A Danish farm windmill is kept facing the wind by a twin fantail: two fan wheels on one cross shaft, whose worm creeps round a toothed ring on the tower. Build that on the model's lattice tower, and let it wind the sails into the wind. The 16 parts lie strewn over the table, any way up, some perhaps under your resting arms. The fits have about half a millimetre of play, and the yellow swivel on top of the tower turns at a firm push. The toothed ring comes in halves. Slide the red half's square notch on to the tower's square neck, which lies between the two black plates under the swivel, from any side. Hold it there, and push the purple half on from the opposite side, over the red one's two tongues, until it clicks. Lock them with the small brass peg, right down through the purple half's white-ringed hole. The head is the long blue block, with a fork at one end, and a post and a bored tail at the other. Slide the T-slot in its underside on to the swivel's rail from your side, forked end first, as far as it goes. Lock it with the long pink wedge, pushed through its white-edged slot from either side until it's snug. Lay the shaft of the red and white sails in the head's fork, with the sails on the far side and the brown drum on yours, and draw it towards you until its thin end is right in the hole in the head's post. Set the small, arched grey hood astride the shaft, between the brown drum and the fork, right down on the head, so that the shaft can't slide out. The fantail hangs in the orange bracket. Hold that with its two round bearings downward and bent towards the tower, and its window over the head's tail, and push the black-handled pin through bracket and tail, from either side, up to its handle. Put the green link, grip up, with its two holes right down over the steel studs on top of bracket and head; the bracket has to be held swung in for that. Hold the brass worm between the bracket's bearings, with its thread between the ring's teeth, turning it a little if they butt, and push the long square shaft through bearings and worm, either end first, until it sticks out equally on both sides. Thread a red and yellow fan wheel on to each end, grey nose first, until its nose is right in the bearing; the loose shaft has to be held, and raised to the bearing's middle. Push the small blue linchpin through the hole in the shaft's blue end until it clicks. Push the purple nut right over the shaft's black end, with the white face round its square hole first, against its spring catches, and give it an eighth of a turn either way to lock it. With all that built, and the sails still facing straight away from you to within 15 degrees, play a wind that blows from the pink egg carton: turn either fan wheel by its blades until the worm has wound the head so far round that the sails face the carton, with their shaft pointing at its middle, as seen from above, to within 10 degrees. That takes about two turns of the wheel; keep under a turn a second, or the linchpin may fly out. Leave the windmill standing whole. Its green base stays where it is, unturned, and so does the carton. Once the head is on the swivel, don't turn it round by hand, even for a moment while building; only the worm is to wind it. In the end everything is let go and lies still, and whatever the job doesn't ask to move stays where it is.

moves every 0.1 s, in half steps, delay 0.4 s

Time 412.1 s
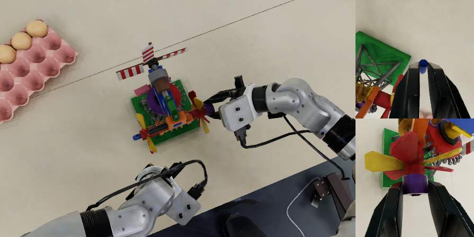C574 R512682310421561504466451580024e579649273 L488683276504597523437520425008e451629240

L494470515489466468493
L494470517489466468493
L493470519489466468493
L493470519489468468493
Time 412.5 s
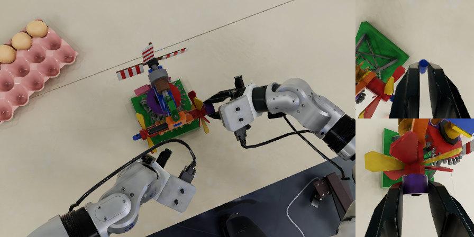C574 R512682310421561504466451580024e579649273 L487680277516597518455523414008e449628237

L491472518489466468493
L490472520489466468493
L490472520489466468493
L490472522489466468493
